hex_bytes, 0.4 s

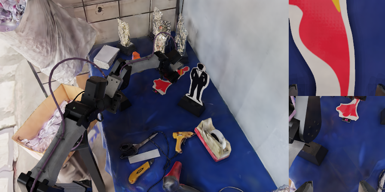R -114 743 593, 33 58 74, 89 6 -45, 35. L 166 1070 989, 32 90 28, 66 -1 -75, 61. Camera 1101, 0 78 62, 100 0 0

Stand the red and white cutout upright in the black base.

8008008008008008009927FC8028017FF8087FF4FD
